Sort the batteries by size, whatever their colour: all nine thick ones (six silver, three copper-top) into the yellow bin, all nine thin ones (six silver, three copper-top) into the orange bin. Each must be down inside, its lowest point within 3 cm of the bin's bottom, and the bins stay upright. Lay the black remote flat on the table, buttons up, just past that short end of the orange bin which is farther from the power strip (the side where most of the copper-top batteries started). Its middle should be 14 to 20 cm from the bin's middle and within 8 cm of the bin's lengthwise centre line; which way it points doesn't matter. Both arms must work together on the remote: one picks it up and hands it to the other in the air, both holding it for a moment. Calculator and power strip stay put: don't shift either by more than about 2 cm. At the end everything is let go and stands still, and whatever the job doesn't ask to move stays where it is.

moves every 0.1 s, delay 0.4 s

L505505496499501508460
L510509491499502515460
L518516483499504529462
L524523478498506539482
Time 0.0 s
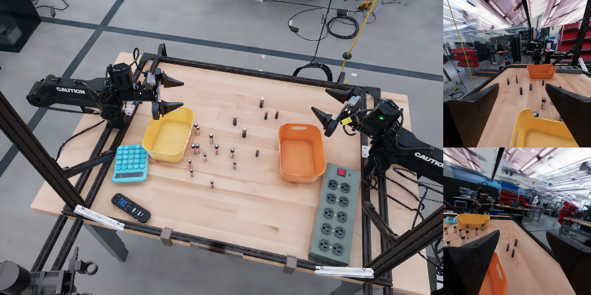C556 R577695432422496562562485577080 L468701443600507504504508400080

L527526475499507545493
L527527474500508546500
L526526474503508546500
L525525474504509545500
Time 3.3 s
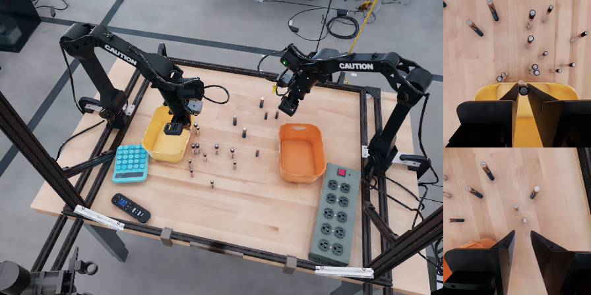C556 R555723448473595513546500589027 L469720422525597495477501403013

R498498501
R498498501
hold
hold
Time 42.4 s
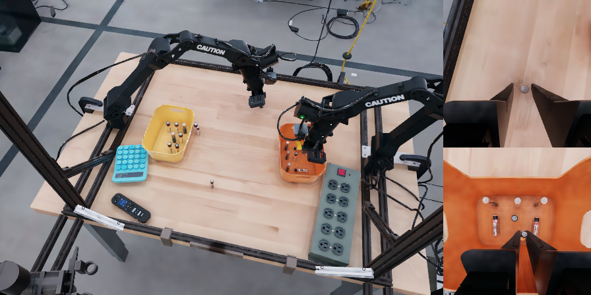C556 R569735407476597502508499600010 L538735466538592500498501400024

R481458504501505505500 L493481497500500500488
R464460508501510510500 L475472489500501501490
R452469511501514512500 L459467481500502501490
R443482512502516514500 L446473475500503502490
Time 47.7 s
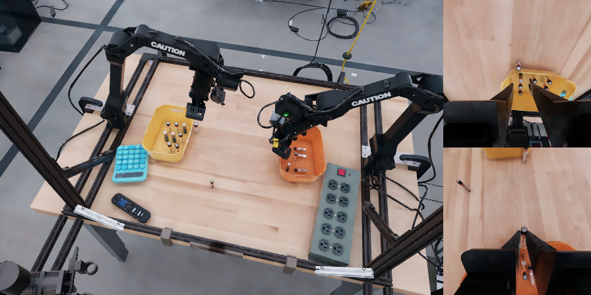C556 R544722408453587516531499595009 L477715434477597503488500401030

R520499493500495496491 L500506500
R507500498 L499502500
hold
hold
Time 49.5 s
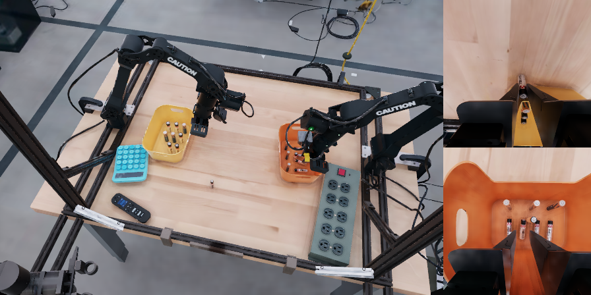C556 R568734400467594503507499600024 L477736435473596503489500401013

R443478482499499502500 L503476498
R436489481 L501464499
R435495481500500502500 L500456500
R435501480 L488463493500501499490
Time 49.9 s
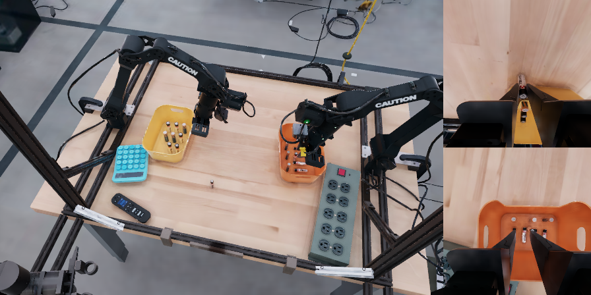C556 R559722397466594503507499600025 L478734434473596504488501401013

R436503481500500502500 L476474485
R436505481 L459486474500503500490
R436506481500500502500 L449493466499504500490
R438508482 L444502464500504501490
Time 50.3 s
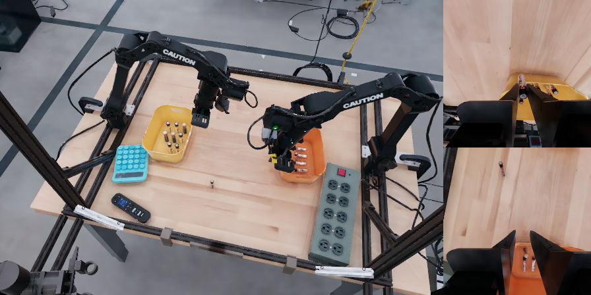C556 R537718391464593503506500600025 L479722434473596504488501401013

R441510483 L446507465500503500490
R458512489500500501500 L464513477
R474513493 L480517488
R489508497 L493512496
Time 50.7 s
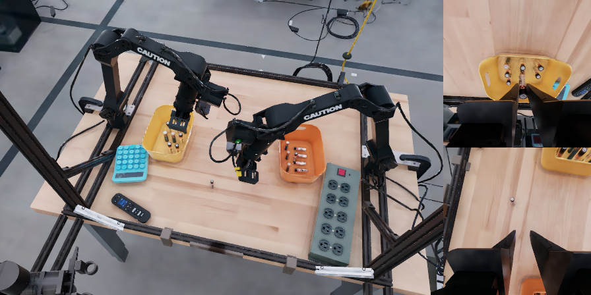C556 R508721383462593503506500600025 L461714423473596505483501401013

R496502499 L498504499
hold
hold
hold
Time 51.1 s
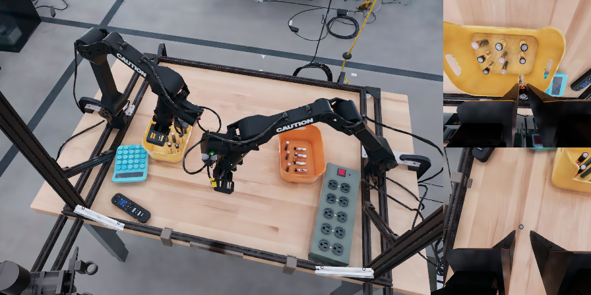C556 R493727379462592503506500600025 L448719414474596505481500402013

hold
R499507500 L500508499
R497513500 L500516499
R495521500 L500528500
R494526499 L501535500
R495521499 L500529500
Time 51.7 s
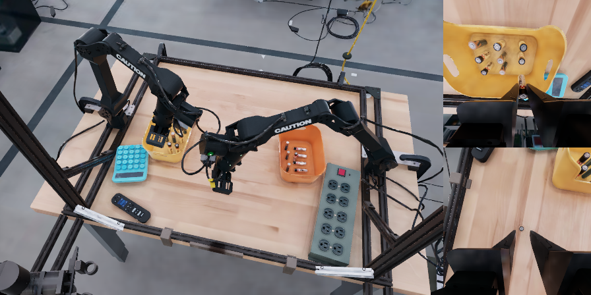C556 R493727379461592503506500600025 L448720414474596505482501402013

R497514500 L500519500
R499506500500500500475 L499510501500501500518
R499503500500500500475 L499505501500501500518
R500502499500500500486 L500492500500500499515
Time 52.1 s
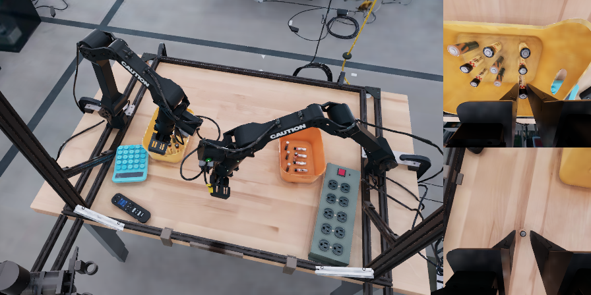C556 R491735378462592503506500600025 L448731414475597505481501402013

R500500499500500500491 L500481500500500497500
R508493504500499498491 L501467500498500493500
R516484508500498497491 L500458501498500490500
R538481519500497493491 L497465494497501489500
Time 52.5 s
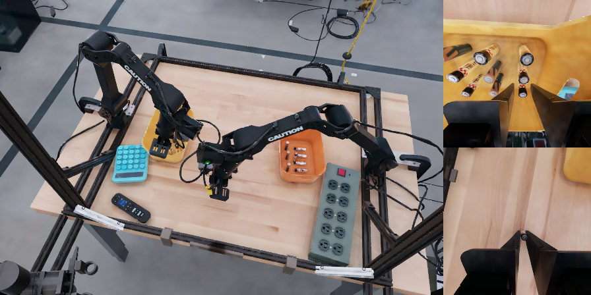C556 R491738379462592503506500600009 L448734414475597505481500402028

R554482528500496490491 L493477489497502489500
R565486534500495488491 L482491471496506490535
R567489534501495488491 L473498458495509490535
R568491535501495488491 L466505448494512492523
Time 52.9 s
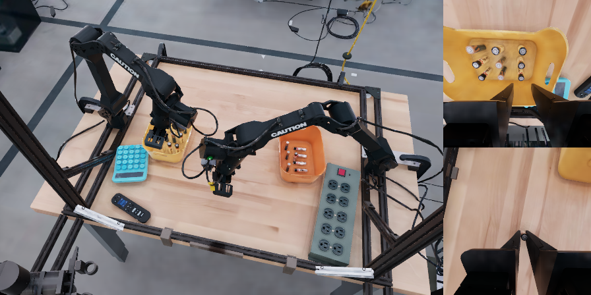C556 R495734381465593502505499600009 L448721414485599503480500402030

R569492535501495487491 L465507446494512493505
R569493535501494487491 L464509445494512494500
R569494535501494487491 L464511446494512495500
R568495534502495487491 L467513448494511495500
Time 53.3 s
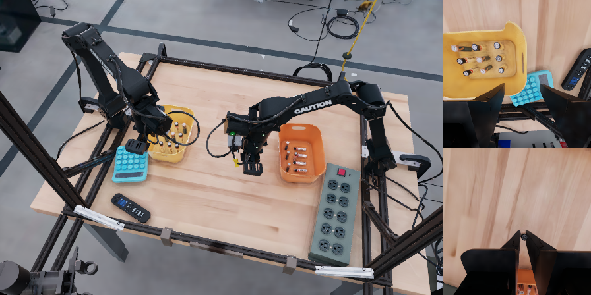C556 R521727394480598501499499600009 L440717401499600498470498404061

R566495534502495488491 L469515450494510496500
R550496526502496491491 L479516465495507497500
R536498518501497493491 L488517480497504498500
R517499508500499497491 L496510492
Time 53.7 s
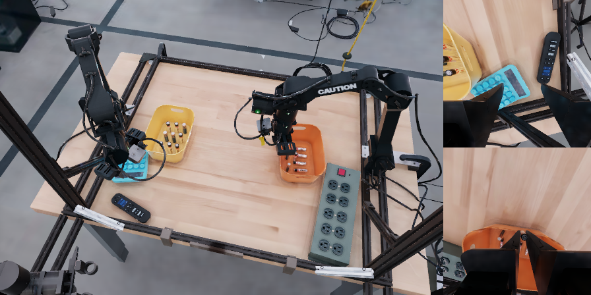C556 R548723408497600500491500600009 L425721379506599489454493411064

R506500503 L499504498
hold
hold
hold
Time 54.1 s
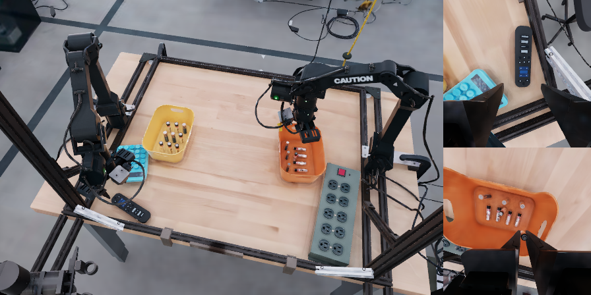C556 R566721417508600501487500599009 L418727367509598483446490416064

hold
R499505500 L501509500
R499509500 L501517499500499500500
R500519500 L501527498
R500526500 L502532497500498500500
R500528500 L502525498
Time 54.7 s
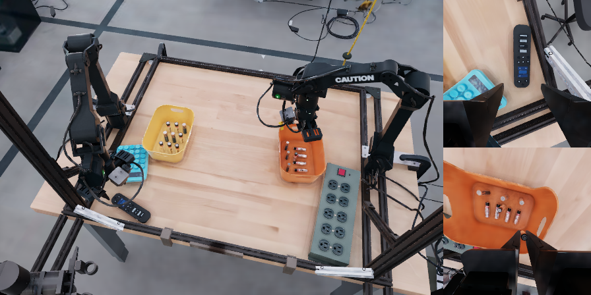C556 R567721418509600501486500599009 L418728367509598483446491417064

R499525500 L501516500
R500518500 L500507499500500500460
R501512500 L500504500500500500460
R500506500501500500517 L500501500500500500460
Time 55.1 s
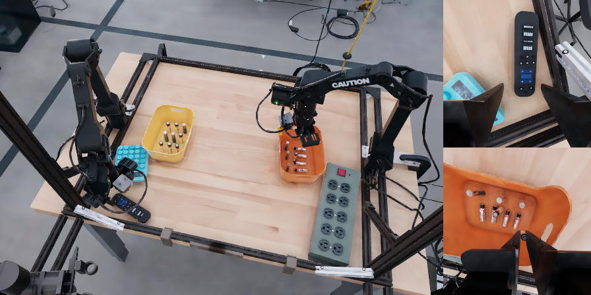C556 R567729418508600501486500599009 L419739366510598483447490416064

R500503500500500499517 L500500500500500500461
R501498500500500500514 L500500500500500500461
R500494500 L500500500500500500461
R498489500500500504500 L502489501
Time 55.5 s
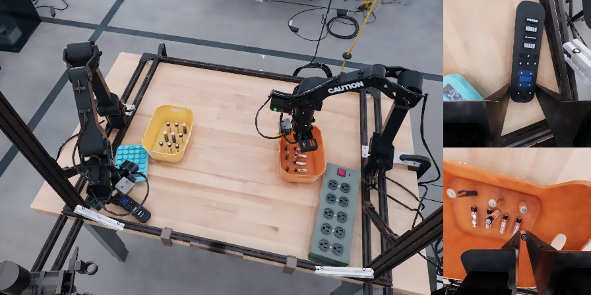C556 R567735418508600501486500599010 L419741366510598483448491415041

R495484500499501506500 L503478502
R490479499498502511500 L517463509500498500490
R485475499498503514500 L529454517500496500490
R481473498498503518539 L543458523500493500490
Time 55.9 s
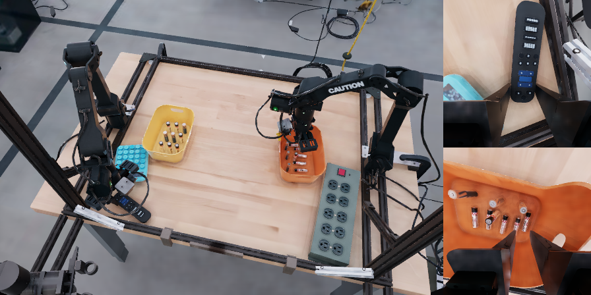C556 R567734418507600502486499599024 L419741366510598483448490415040

R479473498498504521539 L550467527500493500490
R477475498498505522527 L556476530500492500490
R477477498499505521509 L558480530500492499490
R477478498499504521500 L559486531500491500490
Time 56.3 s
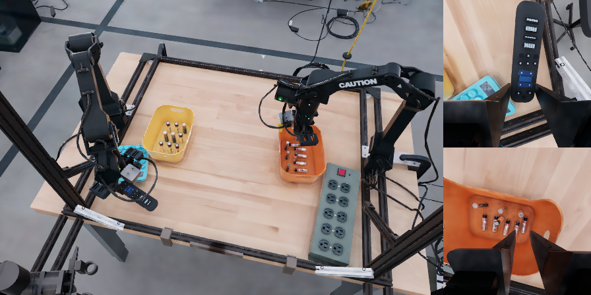C556 R562726417492600500489500599030 L427727371510598484452491413040

R477478498499504522500 L559489532500491500490
R478480498499504520500 L559493532500491499490
R480482498500504519500 L559494531500492499490
R484486498500503515500 L560495531500492500490
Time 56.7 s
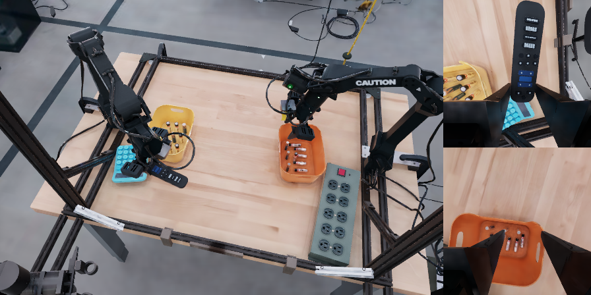C556 R552716417462593500496499600063 L450717382512598485463491408040

R487489499500503513500 L560497532500492500490
R491492499500502509500 L559498532500491499490
R494494499500501506500 L559499532500491499490
R497497500 L558499531500491500490
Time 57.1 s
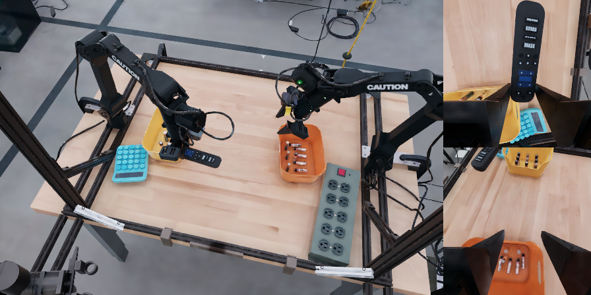C556 R544709416439579502502499600063 L474715395514598487474491404040

L557500531500492500490
L544501523500494500490
L532500516500496499490
L515500507
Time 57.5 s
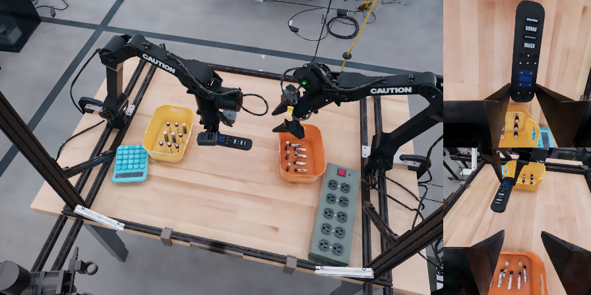C556 R540706416430571504505499600063 L497715408515598489487491401040

L505499503
hold
hold
hold
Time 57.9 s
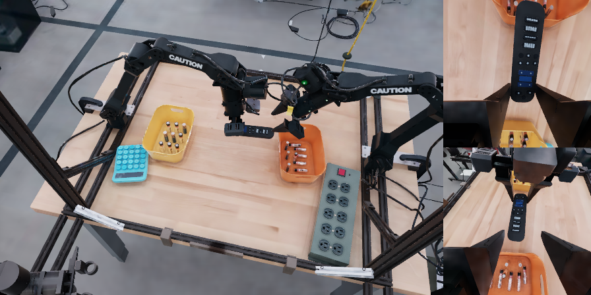C556 R540705416430571504505499600063 L513716416516598490495491401040

hold
R498507498500502500500
R496513496500504500500
R493521495499505500500
R491525497499505500500
R493521499
R495514500
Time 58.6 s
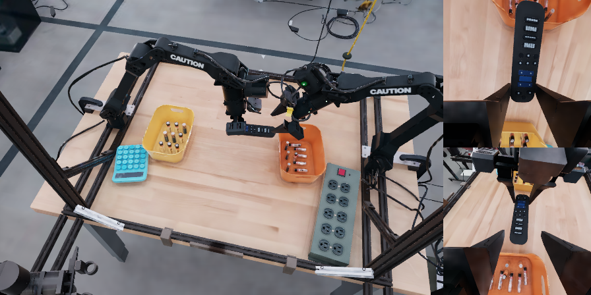C556 R539706416430571504505499600063 L514716417516598490495491401040

R498507500500501500460
R499503500500500500460
R500501500500500500460
R500500501500500500461
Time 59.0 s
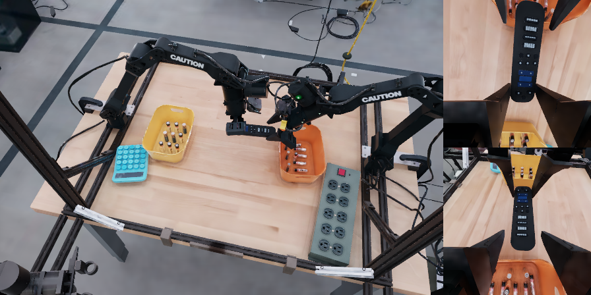C556 R536715414430571509512500599063 L514716417516598490495491401040

R500500501500501500461
R500500501500500500461
hold
hold
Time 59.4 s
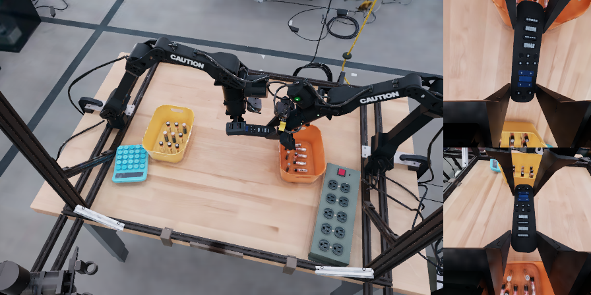C556 R536716414430571508511499599040 L514715417516598490495491401040

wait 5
L500500500500500500525
L500499500500500500525
L499498500500500500522
L498499501500500501505
L492492501
L485485502
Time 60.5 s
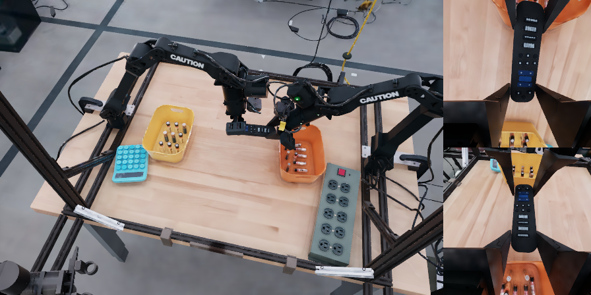C556 R536716414430571508511499599040 L514715417516598490495491401050

R511499501 L467479504
R521499503 L452477507
R538497515501497499490 L456484506
R549495525501493499490 L468491504
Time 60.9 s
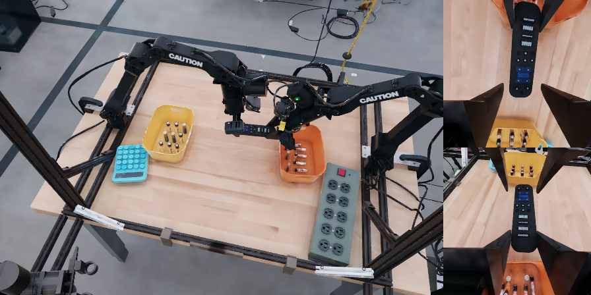C556 R536716414430571508511499599040 L512713417516598490494491401063

R552492537501491499490 L484498502
R549491541501490499490 L495500501
R545494545501489499490
R544501546501489499490
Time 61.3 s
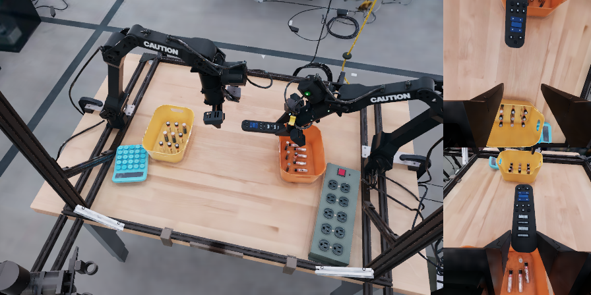C556 R547715418430571507510499600040 L496705418516598490494491401063

R538522542501491499490
R532539535501492500490
R520553522500494500490
R512557515501496500490
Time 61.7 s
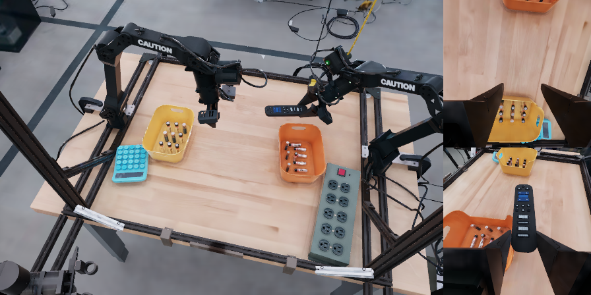C556 R566712435430572497496500600040 L494704419516598490494490401063

R505548507
R502536503
R500523500
R500515500
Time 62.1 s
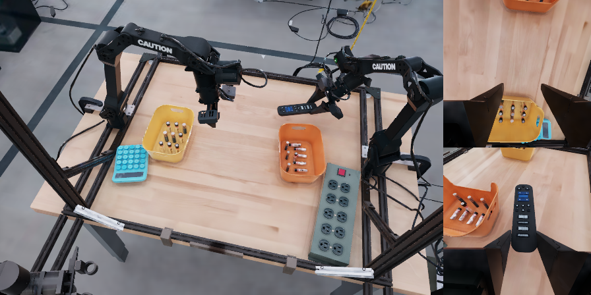C556 R577725447430571491486499599040 L494704419516598490494490401063

R500506500
hold
hold
hold
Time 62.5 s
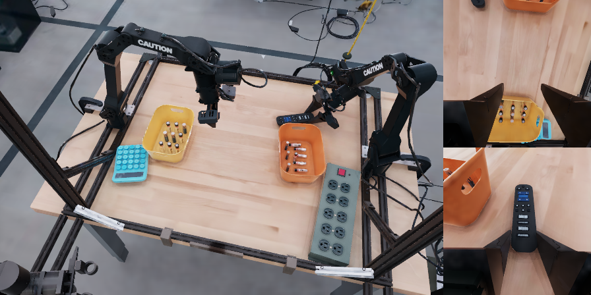C556 R578741448431571490485499599040 L494704419516598490494490401063

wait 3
R500501499499500500525
R501500499499500500525
R501500500499500500522
R500498501500500500505
R504485501
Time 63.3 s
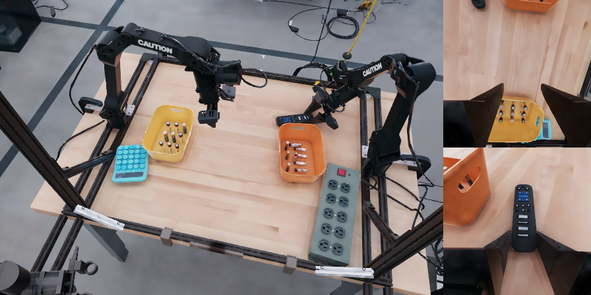C556 R578742449430571490485499599040 L494704419516598490494490401063

R509474501
R512452501
R512436500
R508442500
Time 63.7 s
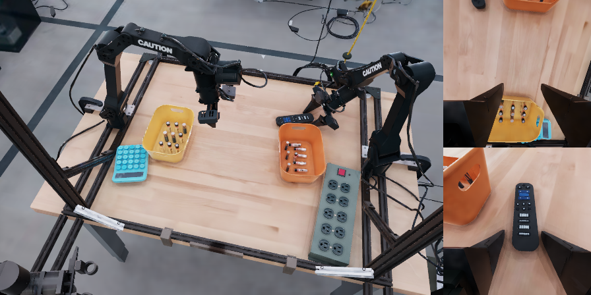C556 R579742448431571490485500599063 L494704419516598490494490401063

R504459499
R500480499
R500492500
hold
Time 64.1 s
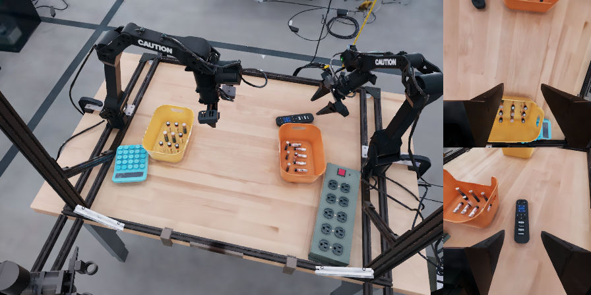C556 R583723449431571490485500599063 L494704419516598490494490401063

hold
hold
hold
hold
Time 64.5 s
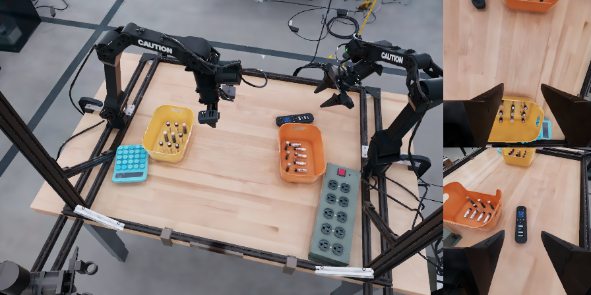C556 R583715449431571490485500599063 L494704419516598490494490401063

hold
hold
hold
hold
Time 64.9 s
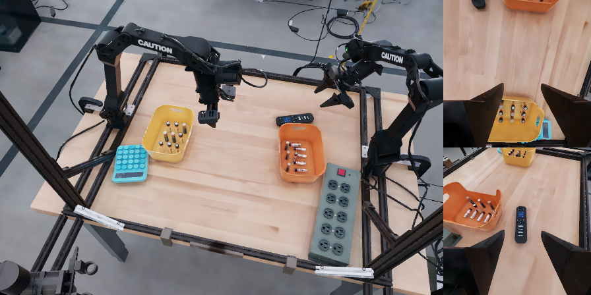C556 R583715449431571490485500599063 L494704419516598490494490401063

hold
hold
hold
